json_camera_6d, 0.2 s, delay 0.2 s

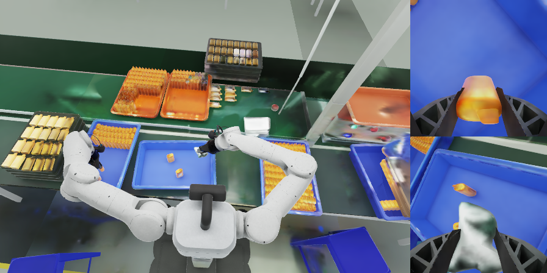R -26 82 1228, -62 29 73, 75 -7 66, 41. L -599 162 1263, -2 54 84, 62 67 -41, 40. Camera 1273, 2 -55 -83
{"right": {"position": [-0.026, 0.082, 1.228], "rotation": [-0.246, -0.954, 0.171, 0.745, -0.073, 0.662], "gripper": 0.041}, "left": {"position": [-0.599, 0.162, 1.263], "rotation": [0.782, -0.516, 0.351, 0.623, 0.668, -0.407], "gripper": 0.040}}

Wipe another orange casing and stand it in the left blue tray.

{"right": {"position": [-0.026, 0.082, 1.228], "rotation": [-0.246, -0.954, 0.171, 0.745, -0.073, 0.663], "gripper": 0.000}, "left": {"position": [-0.602, 0.200, 1.310], "rotation": [0.780, -0.511, 0.362, 0.625, 0.658, -0.419], "gripper": 0.000}}
